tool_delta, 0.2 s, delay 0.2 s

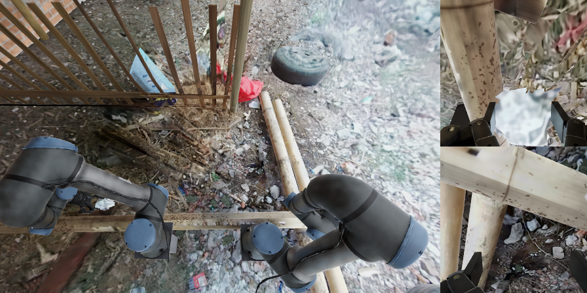R 491 1122 254, -10 96 27, -92 1 -38, 87. L -664 1164 282, 42 91 0, 1 0 100, 59. Camera 1445, 2 87 50, 100 -2 0

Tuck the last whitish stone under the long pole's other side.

R378546522487494466499 L402578538500500500459
